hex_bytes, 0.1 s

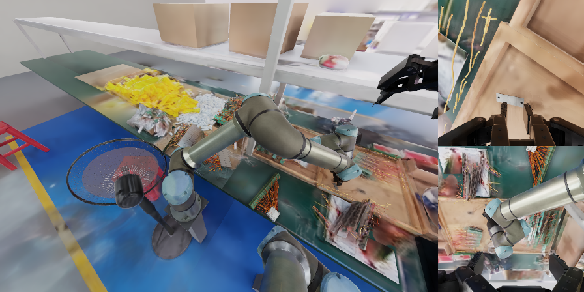R 404 157 265, 27 87 41, -83 0 55, 87. L 657 683 374, 24 91 -34, 7 34 94, 24. Camera 716, 0 73 69, 100 0 0

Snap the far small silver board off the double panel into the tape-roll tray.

80080080080080080000C800800800800800800BB2
